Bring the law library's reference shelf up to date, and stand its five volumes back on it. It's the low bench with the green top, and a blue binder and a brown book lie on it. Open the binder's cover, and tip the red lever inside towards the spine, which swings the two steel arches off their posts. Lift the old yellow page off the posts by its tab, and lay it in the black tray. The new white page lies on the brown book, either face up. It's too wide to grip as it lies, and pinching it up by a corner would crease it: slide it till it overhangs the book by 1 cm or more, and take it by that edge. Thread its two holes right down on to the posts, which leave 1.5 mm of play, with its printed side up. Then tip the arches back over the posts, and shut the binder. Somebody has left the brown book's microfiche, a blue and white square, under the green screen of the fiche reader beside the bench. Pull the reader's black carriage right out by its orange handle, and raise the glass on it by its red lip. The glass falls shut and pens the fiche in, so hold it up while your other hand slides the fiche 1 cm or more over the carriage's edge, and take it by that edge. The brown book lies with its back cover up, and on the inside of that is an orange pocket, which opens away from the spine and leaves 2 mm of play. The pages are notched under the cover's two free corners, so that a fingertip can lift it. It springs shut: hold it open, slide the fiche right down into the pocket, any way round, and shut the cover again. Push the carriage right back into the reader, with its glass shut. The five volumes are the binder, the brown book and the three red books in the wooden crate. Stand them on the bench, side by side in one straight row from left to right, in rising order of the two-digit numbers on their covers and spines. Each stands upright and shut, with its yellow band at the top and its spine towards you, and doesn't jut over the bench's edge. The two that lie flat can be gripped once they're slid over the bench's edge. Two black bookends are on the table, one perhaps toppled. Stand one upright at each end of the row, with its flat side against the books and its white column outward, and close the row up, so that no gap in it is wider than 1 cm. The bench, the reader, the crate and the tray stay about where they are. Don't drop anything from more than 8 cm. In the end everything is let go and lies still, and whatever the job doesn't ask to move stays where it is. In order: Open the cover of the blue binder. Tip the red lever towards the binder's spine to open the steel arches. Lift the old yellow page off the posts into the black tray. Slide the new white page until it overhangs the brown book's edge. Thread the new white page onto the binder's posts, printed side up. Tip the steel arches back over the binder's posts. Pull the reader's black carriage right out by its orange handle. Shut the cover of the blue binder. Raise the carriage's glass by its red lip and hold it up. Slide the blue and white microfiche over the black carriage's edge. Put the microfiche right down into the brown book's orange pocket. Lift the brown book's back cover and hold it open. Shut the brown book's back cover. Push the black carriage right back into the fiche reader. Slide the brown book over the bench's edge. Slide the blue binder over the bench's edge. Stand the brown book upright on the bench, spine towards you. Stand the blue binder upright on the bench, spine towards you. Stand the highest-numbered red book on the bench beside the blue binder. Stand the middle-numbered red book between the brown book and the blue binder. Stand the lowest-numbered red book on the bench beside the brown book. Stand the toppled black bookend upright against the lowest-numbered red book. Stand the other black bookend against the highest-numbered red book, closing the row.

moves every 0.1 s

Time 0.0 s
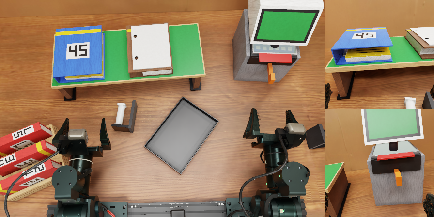C570 R570681313500500600600504500097 L444682306503514599600502496097

L500500505498502510495
L500500510497504520495
L497501518495505534486
L494499522496505543488
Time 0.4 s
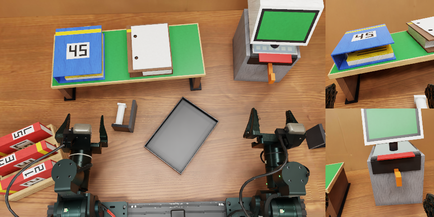C570 R570681313500500600600504500097 L444684310502518598598521494084

L492497525496506550482
L491493526497506553487
L493489527498507555482
L495489528498507556488
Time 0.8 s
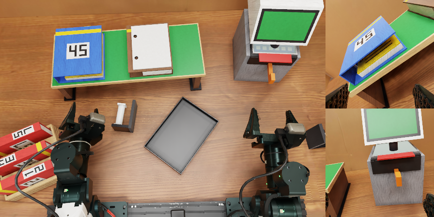C570 R570681313500500600600504500097 L443686318498524597575564485060

L494489529498507556482
L492489530498506556488
L491489530498506553482
L491490530498505551488
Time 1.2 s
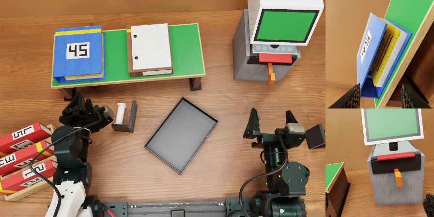C570 R570681313500500600600504500097 L441689326493527596538589477039

L494490532499505539491
L496489534501504529500
L498490528502503517500
L499493521502502510500
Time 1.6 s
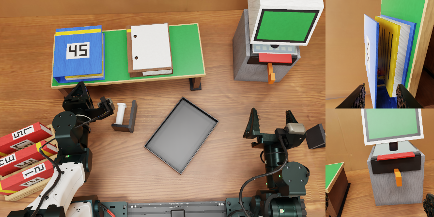C570 R570681313500500600600504500097 L439690335489527596506596473031

L500492513503501506500
L500490510503500503500
L500488508503500502500
L500488508503500502500
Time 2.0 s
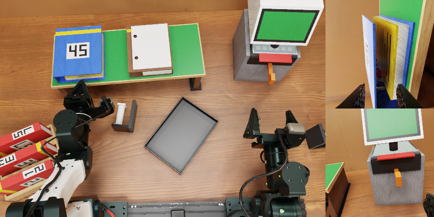C570 R570681313500500600600504500097 L439691336489527596503596473031

L500488507503500501500
L500489507503500501500
L500492505
L500496503
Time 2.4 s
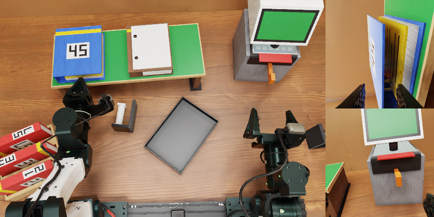C570 R570681313500500600600504500097 L439689337489525596503597475031

L500497502
L500498501
hold
hold
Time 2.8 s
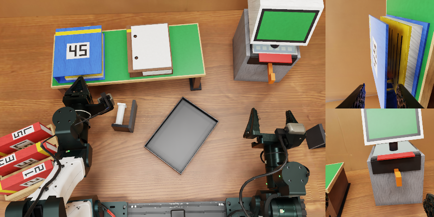C570 R570681313500500600600504500097 L439688338488524596502597476031

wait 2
L497503507
L494507515499500500500
L494508522
L494506524
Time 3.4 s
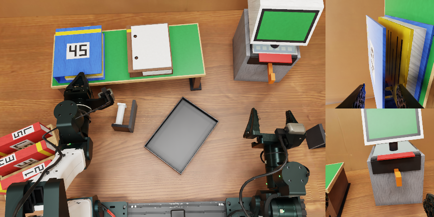C570 R570681313500500600600504500097 L439690343488525596502597475031

L495502519
L495501514501500500500
L496501506
L496502502
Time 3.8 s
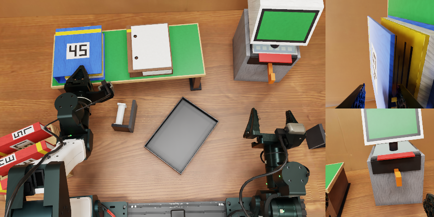C570 R570681313500500600600504500097 L438690348488524596502597476031

L500493499501504490500
L504483498503507481500
L499475496503507470500
L495466495505506462500
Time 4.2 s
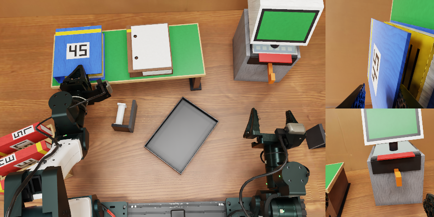C570 R570681313500500600600504500097 L437687348496526597517595475031

L488465495504505457500
L486467495503505455500
L483475496502504453500
L481483496500503452500
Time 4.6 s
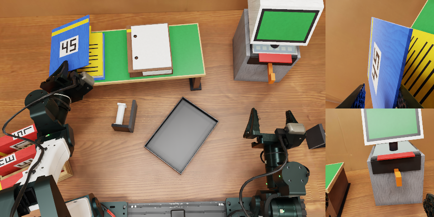C570 R570681313500500600600504500097 L431679347505523597550584478031

L478485495500503452500
L475486496500504453500
L473491495500503453500
L472494495500503453500
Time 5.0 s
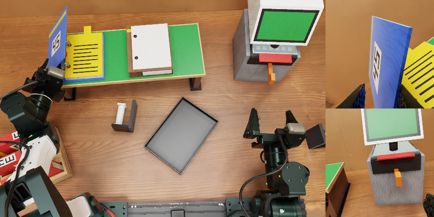C570 R570681313500500600600504500097 L419673347513515598584551481031

L471500494499503452500
L470504494499503451500
L469508493499502452500
L469511493499502453500
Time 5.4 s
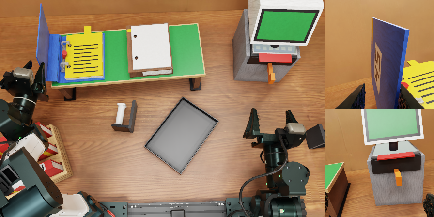C570 R570681313500500600600504500097 L407673346516505599598512483031

L474512495499502459500
L479512497499502464500
L488509498499502473500
L492507498499502480500
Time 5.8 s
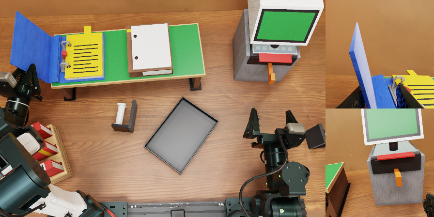C570 R570681313500500600600504500097 L401675346517497599597482483031

L496504498499502487500
L496504498498501492500
L497503497498501495500
L497503497499501497500
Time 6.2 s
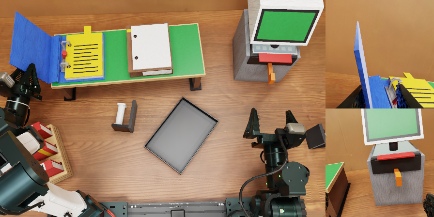C570 R570681313500500600600504500097 L400675346517496598595476482031

L497503497499501497500
L497503496
L498503497
L499502498
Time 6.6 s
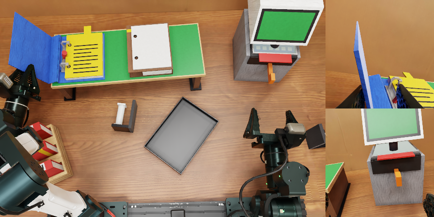C570 R570681313500500600600504500097 L400675345518497598595473482031

L500502499
hold
hold
L497496485501496503500
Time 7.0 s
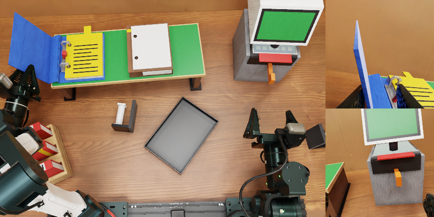C570 R570681313500500600600504500097 L399676345518497598595473482031

L494491470503492507500
L495499475492484506500
L499503488482479505500
L513498511472478509500
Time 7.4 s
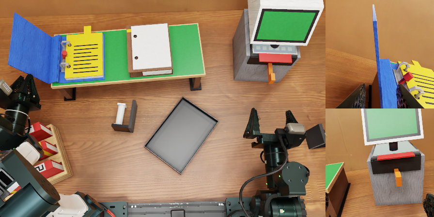C570 R570681313500500600600504500097 L399681340506516599594465500031

L525492528467480513500
L530489539465484517500
L528491541465484518500
L532497539464485516500
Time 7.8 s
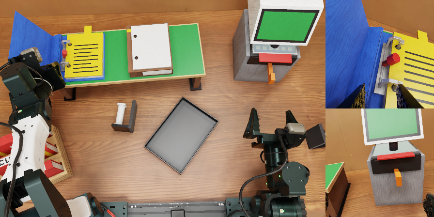C570 R570681313500500600600504500097 L417683353499560580595476520031

L535503539464486513500
L535502536468488511500
L534499533473491509500
L512506528486492506500
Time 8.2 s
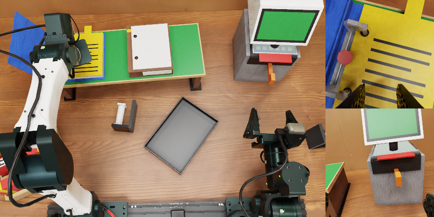C570 R570681313500500600600504500097 L431687363492587549595493529031

L491515524498492504500
L482516513501493503500
L483511509501495503500
L489506504500497503500
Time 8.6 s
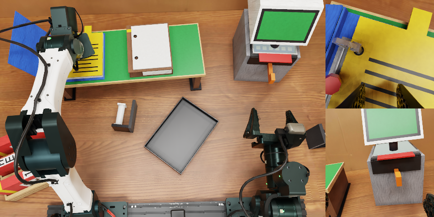C570 R570681313500500600600504500097 L430692371489587548594494534031

L493502502500498503500
L495500500500498503500
L495499500500498503500
L495499500500498503500
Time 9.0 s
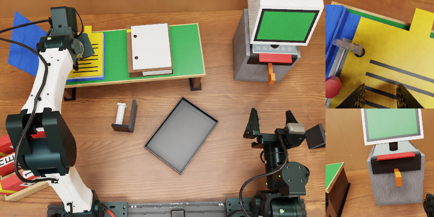C570 R570681313500500600600504500097 L430692371488587548594495534031

L496499500
L497499500
hold
hold
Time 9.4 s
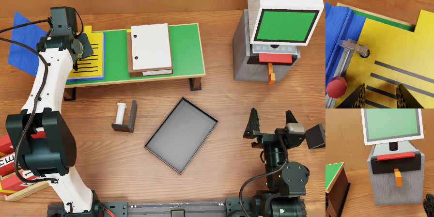C570 R570681313500500600600504500097 L429692371485587547593497535031

hold
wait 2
L497499502501501498500
L494498503501503497500
L487499502501502498500
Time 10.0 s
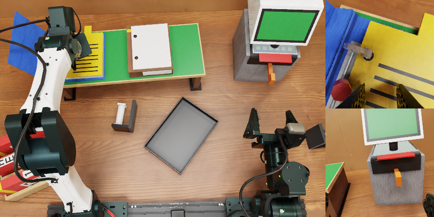C570 R570681313500500600600504500097 L427692371485587548593496536031

L482500500
L483501498499502500500
L482502497498501501500
L487503497
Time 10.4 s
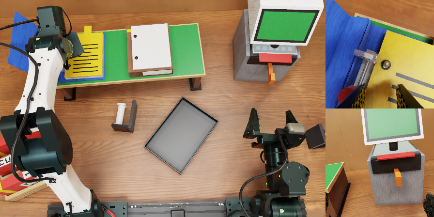C570 R570681313500500600600504500097 L422691372486586549593494537031

L493504496
L498503497
L498503497
L498503497
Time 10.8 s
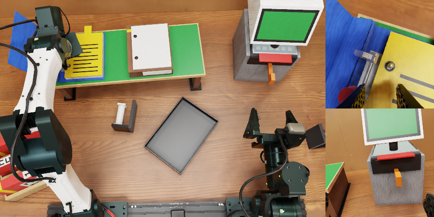C570 R570681313500500600600504500097 L421691372485586549593495537031

L498503497
L498503497
L498502498
L498502498
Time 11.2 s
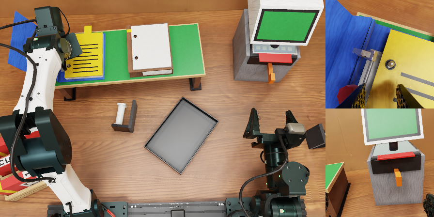C570 R570681313500500600600504500097 L421691371486587548593495535031

L498502498
L498502499
L498501499
L498501499
L498501499
L498501499
L498501499
L499501499
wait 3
L511487503501502501500
L523472507501505502500
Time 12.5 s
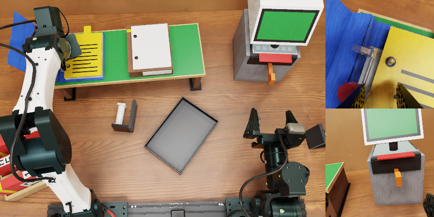C570 R570681313500500600600504500097 L421691370486588545593496535030

L537465533509515502513
L549462560518524501513
L547471571521528502522
L539481570519528503515
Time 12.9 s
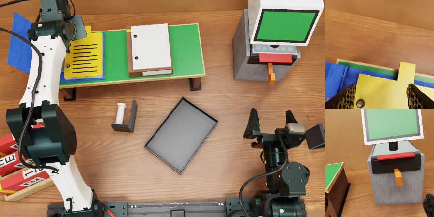C570 R570681313500500600600504500097 L427681387489578562598497521054

L531505545511522502509
L527525523505516500500
L525533507501512499500
L524539501499509498500
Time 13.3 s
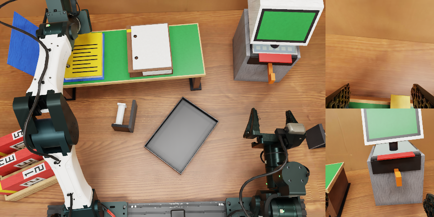C570 R570681313500500600600504500097 L428687396493573568599500511060

L524534500498508497500
L523527500499508497500
L523514500500507497500
L523509499500507497500
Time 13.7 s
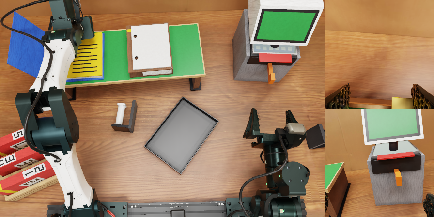C570 R570681313500500600600504500097 L429693397493572569600500510060

L523509498499507497500
L523509497498507497500
L523509497498507497500
L523509497498507497500
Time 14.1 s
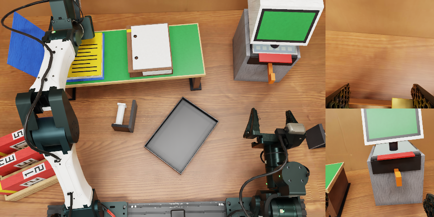C570 R570681313500501600600504500097 L429694397493572569600500510060

L522508497498507497500
L519507497498506497500
L513502499499504498500
L503497500
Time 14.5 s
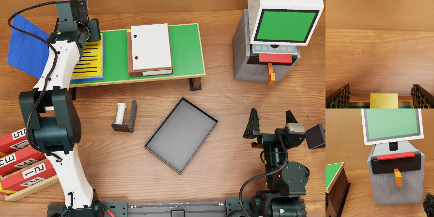C570 R570681313500501600600504500097 L434696396499574567600498504060

L499497500
L499497500
L499497500
L499497500
L499497500
L499497500
L499497500
L499498500
L498497500
L499498500
L499497500501499500460
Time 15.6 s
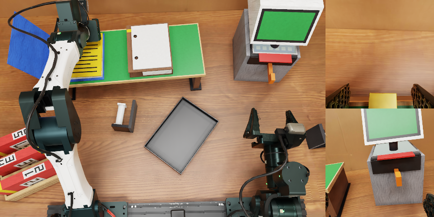C570 R570681313500501600600504500097 L434696396500574568600497503050

L499498500501499500460
L499498500501500500460
L498498500500500501476
L498498500500500501477
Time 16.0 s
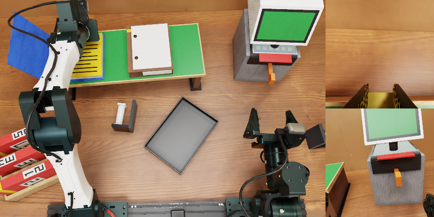C570 R570681313500501600600504500097 L435696396500574568600497503024

L499498501501500501477
L499498501
L499498500
L499482500504500501490
L499465499507500501490
L499457499508500501490
L499449500510500501490
L499446501512499502490
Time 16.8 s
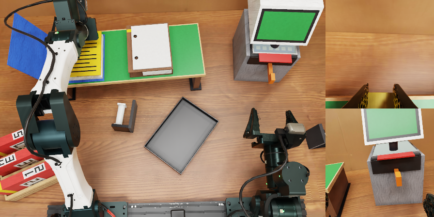C570 R570681313500501600600504500097 L435691395501572570600496503024

L499445501512499502490
L499441498513500502490
L500436495514501501490
L505439480513503501490
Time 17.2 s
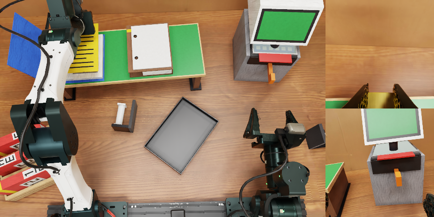C570 R570681313500501600600504500097 L435678393501566575600496502024

L510444467511505501490
L518462450507508501490
L524476440505510502490
L532490436503512503490
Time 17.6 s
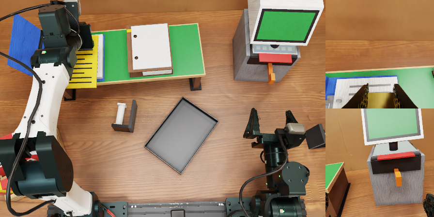C570 R570681313500501600600504500097 L440671374506564577600495496024

L539496438502514503490
L542500443502513504490
L541504446502511504490
L545509451502511504490
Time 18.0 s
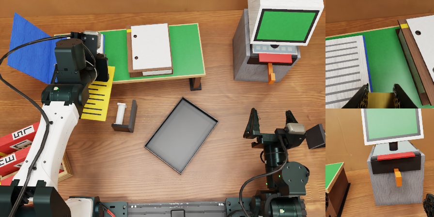C570 R570681313500501600600504500097 L453675354516566573598495483024

L547513456501511504490
L551518463501510504490
L554521468501509503490
L557530473499508503490
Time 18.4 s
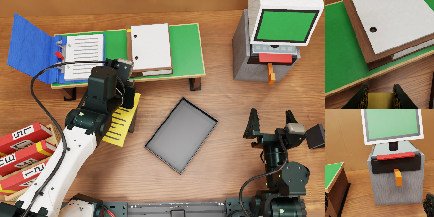C570 R570681313500501600600504500097 L476685337528569566593497464024

L558537477497508504490
L560538483498508504490
L561542486498507504490
L565536492500507502490
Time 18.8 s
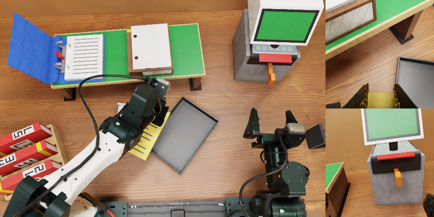C570 R570681313500501600600504500097 L499698328537572559586497450024

L569530498501507501490
L571530502501507500490
L575526506502508498490
L561520510503506497490
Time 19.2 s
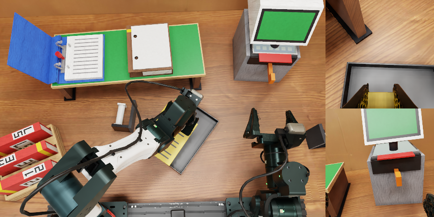C570 R570681313500501600600504500097 L522712325543574551579496439024

L547519511504504498490
L523522509503501500490
L508526505502499501490
L502524505
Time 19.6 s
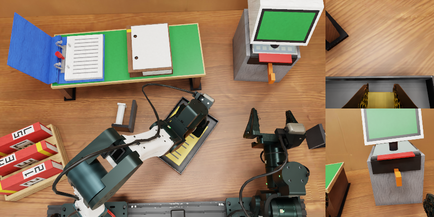C570 R570681313500501600600504500097 L530720325546574550577495436024

L500525504502498502490
L499524503501498502490
L499520503502498502490
L500512503
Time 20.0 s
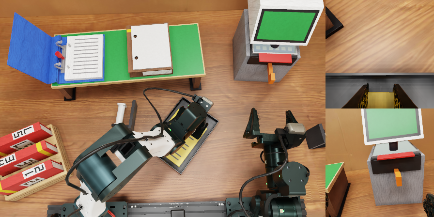C570 R570681313500501600600504500097 L530726325546574550577495437024

L500507504
L500504504
L500504504
L500504504
L500504504
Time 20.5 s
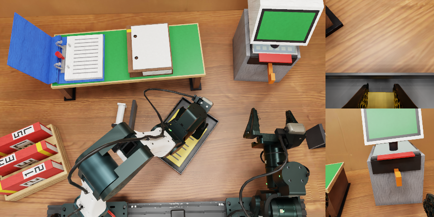C570 R570681313500501600600504500097 L530727325545574550578495437024

L500504503
L500501502
L501499502
L501498502
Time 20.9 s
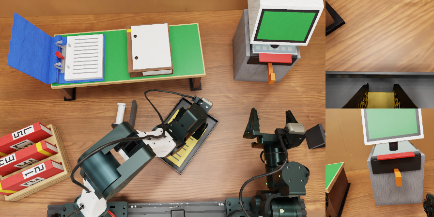C570 R570681313500501600600504500097 L529728326543574552578497438024

L501499501
L502499501
L502499501
hold
L501498501
L502498501
L502498501
L502498501500501499522
L502498501500501499522
